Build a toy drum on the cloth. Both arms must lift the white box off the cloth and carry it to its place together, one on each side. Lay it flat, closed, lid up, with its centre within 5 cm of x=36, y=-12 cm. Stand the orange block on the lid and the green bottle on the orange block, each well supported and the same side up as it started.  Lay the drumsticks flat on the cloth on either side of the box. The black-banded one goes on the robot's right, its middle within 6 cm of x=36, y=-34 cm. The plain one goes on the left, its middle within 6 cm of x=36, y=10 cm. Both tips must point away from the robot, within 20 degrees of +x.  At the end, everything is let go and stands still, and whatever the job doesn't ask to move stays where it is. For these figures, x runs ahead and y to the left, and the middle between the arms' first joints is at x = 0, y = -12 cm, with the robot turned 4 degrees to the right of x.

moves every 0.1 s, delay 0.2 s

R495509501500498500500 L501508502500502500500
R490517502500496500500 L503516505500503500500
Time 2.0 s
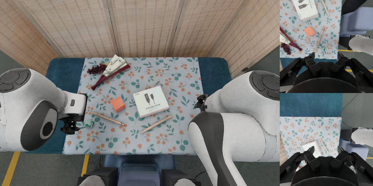C566 R558639282499600504498504400085e556558162 L432644283499600497501497400085e431557168

R480536506499492500490 L506532511500505500490
R473546508499489500490 L508542515501508500490
R468557510499488500484 L509553518501510500485
R466559510500487499492 L509557519501511499492
R465560510500487500485 L510560520501511499485
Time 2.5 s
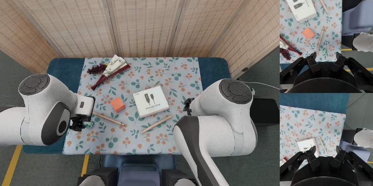C566 R548657284500600502514502401073e557555172 L435660288499600498489498401072e431554180

R465560511499487500492 L510559521501510500491
R466560511499486500485 L511558520501510500482
R466560511499486500492 L511558520501511500488
R470557509500489500488 L508553517501509499487
R477553508499491500495 L506548513501506499494
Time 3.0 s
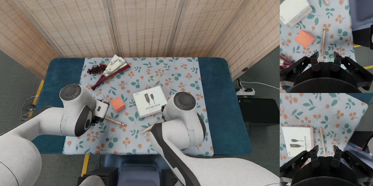C566 R529689288500600500539500408050e554551201 L441691298499600499469499405051e432551209

R488539506500495500500 L502533508
R495528504 L501523504
R500511502 L501509502
R501503500 L501503501
hold
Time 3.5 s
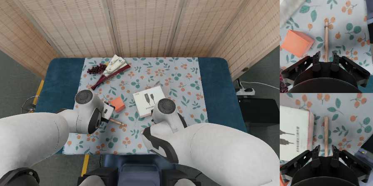C566 R523707290500600500547500411044e549555224 L442707301500600500464500407044e435555230

hold
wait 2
R500508500 L503507499
R500515500 L505515497
R500520501 L507520497
R500518503 L506519498
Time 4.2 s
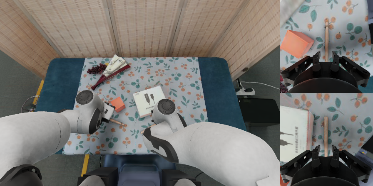C566 R523710290500600500546500411044e549556227 L443710300500600500464500407044e436556232

R500512503 L504512499
R499510502 L503509499
R499508501500501500460 L503506499500500500460
R499506501500501500460 L503505500500500500460
R499503501500500500460 L501503501500500500460
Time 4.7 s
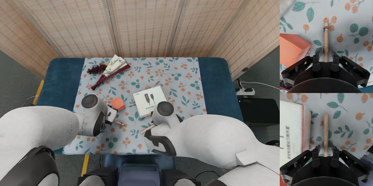C566 R524716290500600500546500411043e547559233 L445716299500600500463500407042e437559238

R499501501500500500467 L500502501500500500469
R499501501500500500476 L500501500500500500479
R500501501500500500484 L500501500500500500484
R500493500500500500484 L500492500500500500484
R500484500500500500484 L500484500500500500484
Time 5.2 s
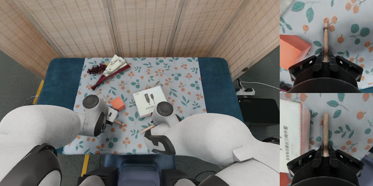C566 R523717290500600499546499411017e547559232 L445717299500600500463500407016e437559237

R500467500 L500467499
R500456499 L499457498
R500460498 L499461498
R500471497 L499470498
R500489498 L499489498
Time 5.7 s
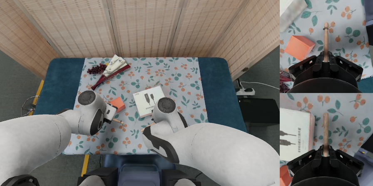C566 R523703291500600500546500411017e549554222 L446703300500600500463500407016e436554227

R500497499 L499497499
hold
hold
hold
hold
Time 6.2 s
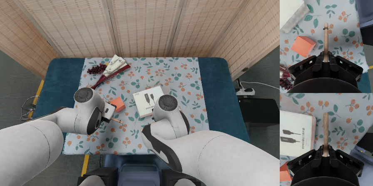C566 R523698290500600499546499411017e550552214 L446698299500600500463500407016e434552220

R496493499500502500490 L489500500
R493486499500505500490 L479500499
R476487499500516500490 L458500498
R463494498500525500490 L446499497
R449501498500530500490 L434499497
R448501499500534499490 L431499497
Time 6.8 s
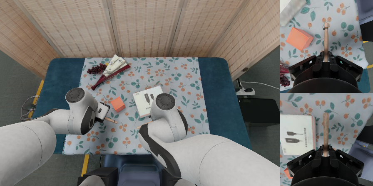C566 R515694290500600500525500403017e549552213 L431698299500600500464500407016e431552220

R448499501500535499490 L430499497
R447500499500535499490 L431500498
R447501499500535499490 L437500499
R448501499500535499490 L442500499
R448500500500535499490 L459500500
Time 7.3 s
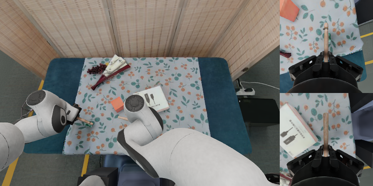C566 R487694289499600500461500408017e542555221 L394698297499600500464500407016e425553221

R448500500500534499490 L471501499
R448500500500534499490 L490501501
R449500501500535499490 L498500500
R449505501500535499490
R449511500501534499490
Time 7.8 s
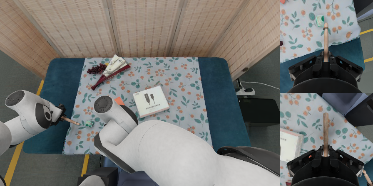C566 R459694288499600499412499452017e531561227 L381698297499600500463500407016e422554225

R458526500501529500490e419528454
R458536501502527500490e417537456
R464538506503520500490e427538464
R474535507504513500490e442536471
R487526506504504500490e465525482
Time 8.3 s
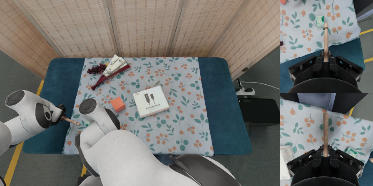C566 R447704286500600496402500482017e514568223 L381698297500600500463500407016e422554225

R502516504
R503506505
R499505501
R497506499e488509488
R499506501e487510485
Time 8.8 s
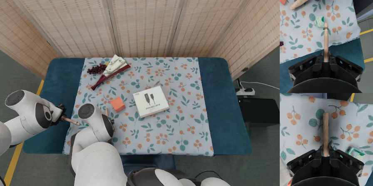C566 R443715287500600500401500489017e498578216 L381698296500600500463500407016e422554225

R498502500500500500528
R499501500500500500528
R501501501500500500528
R500500501500500500519e496503495
R499500500500500500511e496503494
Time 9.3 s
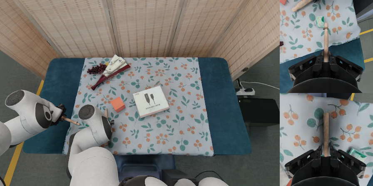C566 R443717287500600500401500489033e495581213 L381698296500600500463500407016e422554225

hold
hold
hold
hold
hold
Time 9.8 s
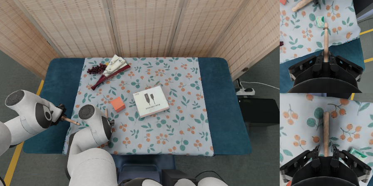C566 R443717288500600500401500489044e495581212 L381698296500600500463500407016e422554225

hold
hold
hold
hold
hold
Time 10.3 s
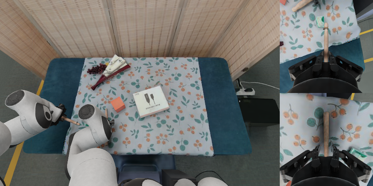C566 R443717288500600500401500489044e496580212 L381698296500600500463500407016e422554224

R500490500
R500480500
R511463501499497501500 L500491500
R522454504499493501500e527470490 L501482500
R546465511499485503506e535468499 L516471500500494500490
R560482514500480504506 L531469498499489501490
R571498517500478504508 L553482497499484501490
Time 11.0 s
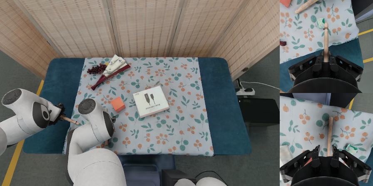C566 R450700290497600499403497477045e505571211 L383691297501600500467501406016e423553219

R569497518500477505500 L563495497500480501490
R563494518500478506507 L567504497500479501490
R565496518501478506500 L567502499500479501490
R566497517502478505507 L565499499500479500490
R565496517502478505500 L566499498500479500490
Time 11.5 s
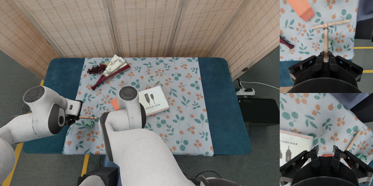C566 R487698299490599496421489440058e524561218 L415687295500600500501500400016e429550207

R565495518502477505507 L566500498500478500490
R565495518502477506500e531495513 L567500499500478501490
R565495518502478506507e527497513 L566500499500479501490
R565496517503478506500 L566501499500479500490
R564496518503478506507 L567501499500479500490
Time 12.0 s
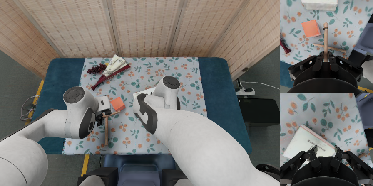C566 R522696309482598494453486413066e538557225 L449687294499600500540500408016e435550205

R563497519503478506500 L567501499500479500490
R565497520503478506508 L568500500500478500490
R565497520504478506500 L566501500500478500490
R564496520505479507507 L566501500500479500490
R564497520505479507500 L566501500500479501490
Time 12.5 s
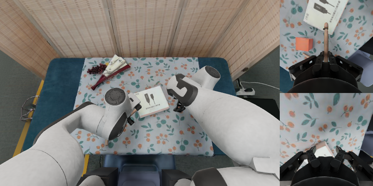C566 R557694317475596491494489401077e546560234 L484687293501600500573500432016e441552212

R559498518504480506506 L566501499499479501490
R554498518504482505500e521517528 L566501500499479501490
R538499514503487504500e519512519 L567501500500479501490
R528499509502491503500 L567501500501479501490
R511500504501495501500 L567501500500479501490
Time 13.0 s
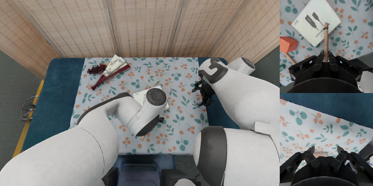C566 R586692326468594490527499404084e552566246 L519687292500600499594499465016e450556226

R501501504 L566503501500478501490
R498501501 L558519502500481501490
L551535502501484501490
L528548502500490500490
L512548504501497500490
